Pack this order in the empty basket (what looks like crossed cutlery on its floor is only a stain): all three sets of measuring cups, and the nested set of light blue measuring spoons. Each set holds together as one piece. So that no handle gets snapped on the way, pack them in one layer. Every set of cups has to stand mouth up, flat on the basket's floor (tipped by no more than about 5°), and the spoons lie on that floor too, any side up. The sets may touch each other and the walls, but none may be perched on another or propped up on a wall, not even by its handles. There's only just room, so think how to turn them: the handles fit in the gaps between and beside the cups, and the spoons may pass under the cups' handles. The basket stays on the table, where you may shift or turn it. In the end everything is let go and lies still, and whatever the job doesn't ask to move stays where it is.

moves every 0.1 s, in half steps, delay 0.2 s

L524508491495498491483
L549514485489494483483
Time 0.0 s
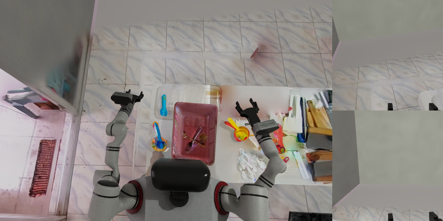C572 R597749345476527593597498525064e587741226 L457782368513559580599499484063e442741250

L582522476482494478489
L603528470478492479500e532500517
L607528469475492490500e528496531
L596526471476496506500
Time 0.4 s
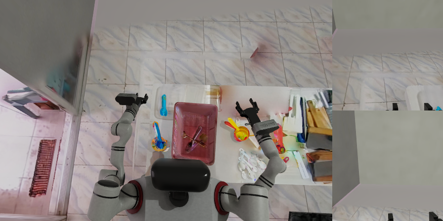C572 R597749345476527593597498525063e587741226 L468786364517565574598485490046e447742251

L583522475475502512500
L547510486486506508500e518488538
L514498501
hold
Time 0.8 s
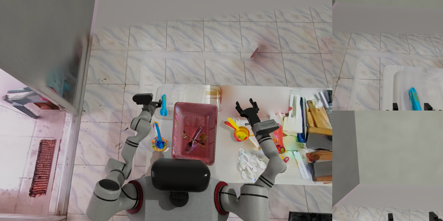C572 R597749345476527593597498525063e587741226 L486791359515577562599485496046e453740259

hold
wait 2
Le474494513
Le447484525
L496498501e438478533
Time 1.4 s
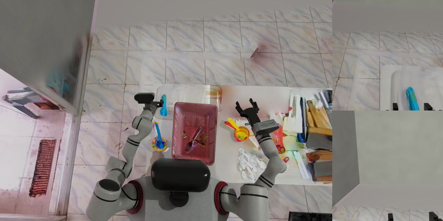C572 R597749345476527593597498525063e587741226 L487791359515577562599485495046e452739261

L494498503e442472534
L497498503e445466537
L498496504e450460540
L497496503e457456542
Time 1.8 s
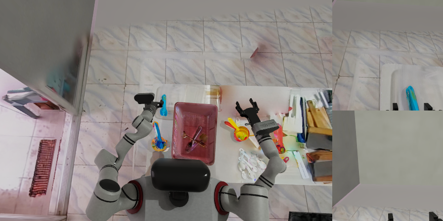C572 R597749345476527593597498525063e587741226 L487792358515578561599485496046e441734267

L497496503e463452542
L500498503e469450543
L501496504e476450541
L498496504
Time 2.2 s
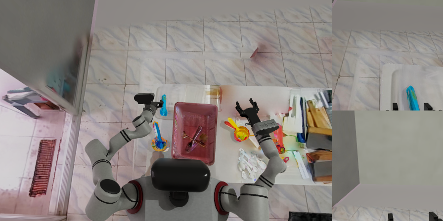C572 R597749345476527593597498525063e587741226 L487792358514578561599485496046e433726274

L497496503
hold
hold
hold
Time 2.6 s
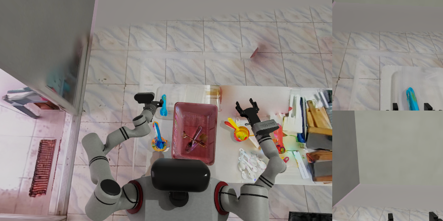C572 R597749345476527593597498525063e587741226 L487791359514577562599485495046e432720279

L526510490494496514500
L550518481485490528500
L575514478485494528500
L567512479485494525500
L537508487491496514500e573474523
L520498495e522484512
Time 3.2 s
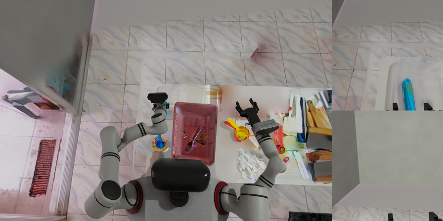C572 R597749345476527593597498525063e587741226 L495795356497584554600503502046e448719286

L496500501
hold
hold
hold
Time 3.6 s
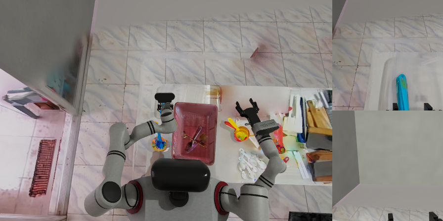C572 R597749345476527593597498525063e587741226 L498795354493585552600506503046e457716289

L495520527
L495538554501500501500
L500552538
L509558510
L506554497
L503544497
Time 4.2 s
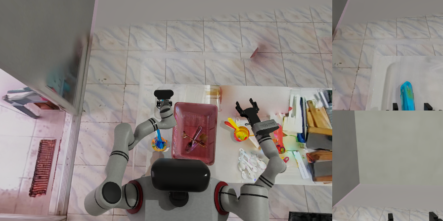C572 R597749345476527593597498525063e587741226 L496803362492585553600507504046e462717288

L504528499e513498499
L504518499e508494503
L504504502501502499460
L503498500501500499460
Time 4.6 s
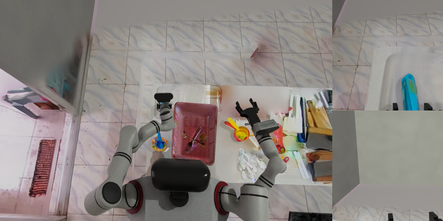C572 R597749345476527593597498525063e587741226 L496812361492585553600507503046e465718286

L501498501500500500466
L499498501500500500473
L501498499500500500473
L501500499500500500473
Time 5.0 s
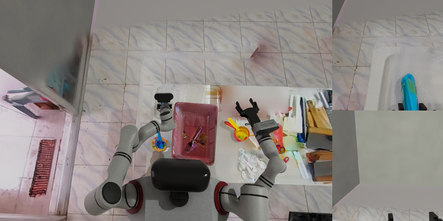C572 R597749345476527593597498525063e587741226 L497812362493584553600507503028e465718287

hold
hold
hold
hold
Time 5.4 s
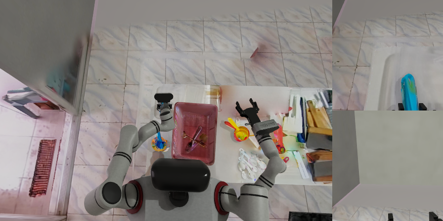C572 R597749345476527593597498525063e588741226 L497812361493585553600507503028e465718287

R506514495492496488478 L501470501
R512530486484494474478 L501442501
R518546478475486458485 L500408500500502500490
R522558474467482449500e581468502 L500386497500504500490
R529562473464476446500e590460515 L538398482500528500490
